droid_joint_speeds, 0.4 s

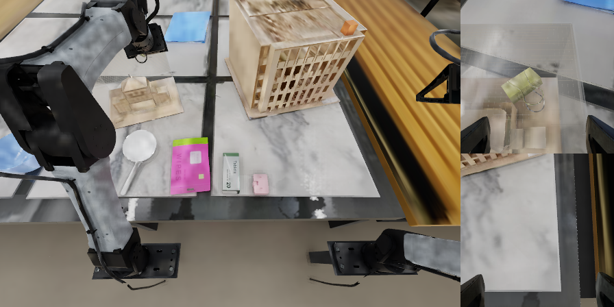R joints -13 77 98 -83 -7 -11, 279 -356 319, 49 1 -87, -1 -100 -2, 80. L joints -3 122 117 -37 -17 -15, 586 328 234, 72 25 -64, 33 -94 0, 69. Camera 5 75 574, 49 -2 -87, -1 -100 1

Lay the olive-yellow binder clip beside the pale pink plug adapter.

[0.00, 0.00, 0.00, 0.00, 0.00, 0.00, 0.19, -0.19, 0.36, 0.34, 0.04, -0.85, -0.52, 0.28]
